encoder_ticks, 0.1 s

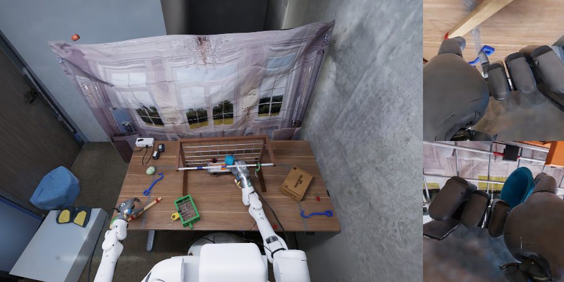R joints -44 -8 -18 -69 -67 6 -32, 690 -61 170, 75 39 -54, -66 30 -69, 59, tips -58 -135 232, -57 -212 233, -17 -147 130, 6 -146 128, 25 -145 122. L joints 100 54 -25 -97 13 -2 -3, 419 523 79, 17 -20 -96, 78 62 1, 29, tips -79 146 218, -79 184 219, -37 148 124, -17 150 124, 3 154 118. Camera -89 39 1346, 63 2 -77, 0 -100 -3
1552,1958,1843,1262,1282,2114,1689,59,-58,-135,232,-57,-212,233,-17,-147,130,6,-146,128,25,-145,122,3191,2658,1762,940,2200,2028,2012,29,-79,146,218,-79,184,219,-37,148,124,-17,150,124,3,154,118

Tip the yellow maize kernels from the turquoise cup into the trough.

1503,1929,1830,1131,1230,2058,1774,17,-58,-135,232,-56,-211,233,-17,-147,130,6,-146,128,25,-145,122,3191,2658,1762,940,2200,2028,2012,32,-79,146,218,-79,184,219,-37,148,124,-17,150,124,3,154,118
